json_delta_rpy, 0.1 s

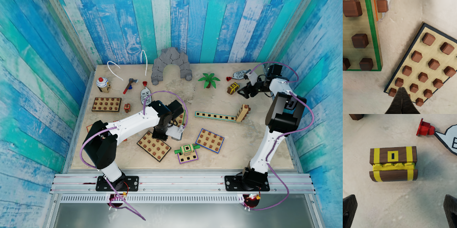R 506 -366 74, 50 45 -74, 65 -76 -2, 83. L 212 95 96, 7 7 -100, -98 21 -5, 0. Camera -152 25 943, 49 2 -87, 0 -100 -2

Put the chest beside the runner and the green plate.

{"right": {"position": {"x": 0.4, "y": 0.2, "z": -0.2}, "rotation": {"roll": 0.0, "pitch": -0.1, "yaw": 0.1}}}
